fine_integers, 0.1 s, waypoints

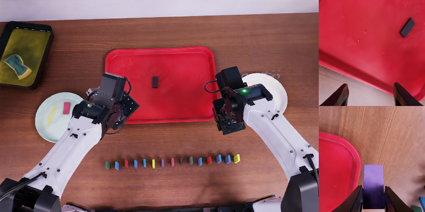R 284 -176 100, 11 3 -99, -97 -23 -12, 20. L 333 111 114, 40 -26 -88, 55 -69 46, 46. Camera 27 28 902, 36 -1 -93, -4 -100 0
28366,-17558,10020,-23941,18838,-1099,1952,33293,11101,11379,25436,9444,4181,4599

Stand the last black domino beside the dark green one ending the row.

25744,-19980,10808,-22744,18073,882,1281,37085,9018,11629,26633,7228,6780,4594
